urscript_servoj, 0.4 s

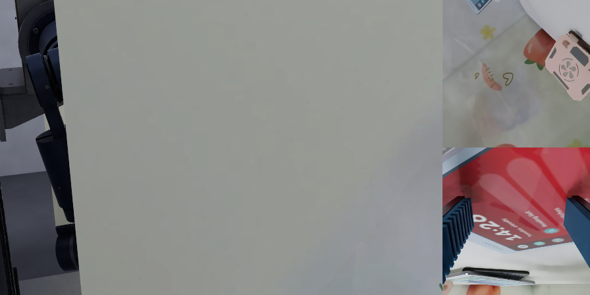R joints 102 -85 26 111 17 -71 -6, 244 -39 25, 19 62 -76, -96 27 -2, 49. L joints -159 -123 -52 -107 20 123 -66, 303 100 144, 53 -83 -17, 43 43 -79, 92. Camera -90 -1455 742, 28 88 -37, 95 -30 0
servoj([1.7879, -1.4909, 0.4534, 1.9377, 0.2960, -1.2436, -0.1042]) # right
rq_move(119) # right
servoj([-2.7776, -2.1394, -0.8997, -1.8735, 0.3577, 2.1409, -1.1566]) # left
rq_move(0) # left

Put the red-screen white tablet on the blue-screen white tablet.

rq_move(117) # right
servoj([-2.4169, -1.9992, -1.0665, -1.7746, 0.6973, 2.1202, -1.0292]) # left
